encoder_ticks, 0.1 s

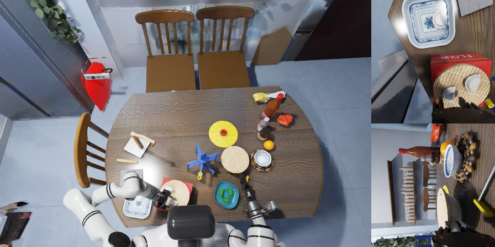R joints -17 109 -121 -31 11 -74 104, 285 -311 66, 97 20 -11, -11 -3 -99, 18. L joints -40 -79 122 121 97 83 37, 173 90 161, -15 -35 -93, 93 -37 -1, 42. Camera 71 -10 1302, 42 -1 -91, -5 -100 -2
1854,3288,672,1690,2176,1203,3227,18,1589,1146,3431,3423,3151,2993,2474,42

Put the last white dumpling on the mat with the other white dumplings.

1854,3288,672,1690,2176,1203,3227,18,1615,1195,3420,3450,3157,3008,2446,42
